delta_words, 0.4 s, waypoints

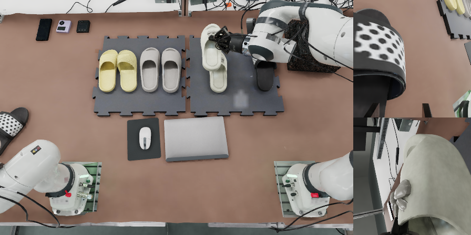R 141 786 645, -72 42 55, 30 91 -30, 4. L -911 931 231, 78 60 18, 62 -74 -27, 51. Camera 1036, -2 95 32, 100 2 0

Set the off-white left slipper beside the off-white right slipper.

R left 51 down 33 near 27 tipnear 1 close 4 L right 1 away 1 tipaway 0 close 1
